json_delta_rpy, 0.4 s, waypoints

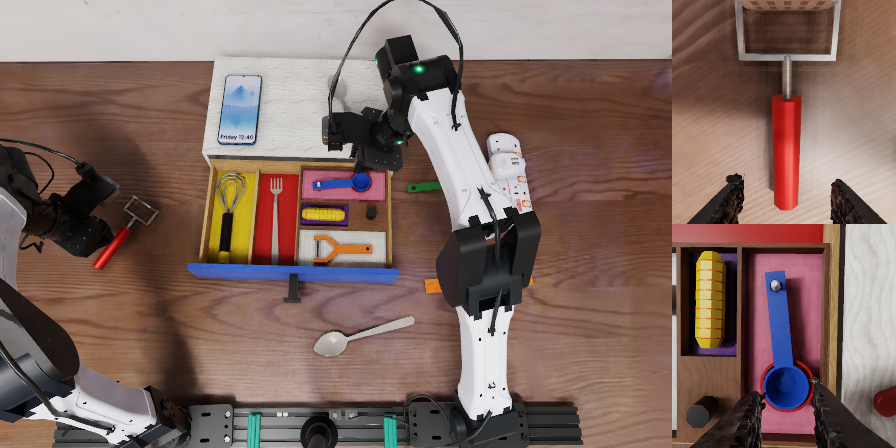R 440 -69 142, -2 41 -91, 100 2 -1, 23. L 331 400 84, 15 -10 -98, -56 -83 0, 41. Camera 75 -21 866, 32 -1 -95, -1 -100 1

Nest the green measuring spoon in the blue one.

{"right": {"position": {"x": 9.2, "y": -151.5, "z": -57.9}, "rotation": {"roll": -14.5, "pitch": -0.4, "yaw": 0.5}, "grip": 0.24}, "left": {"grip": 0.45}}
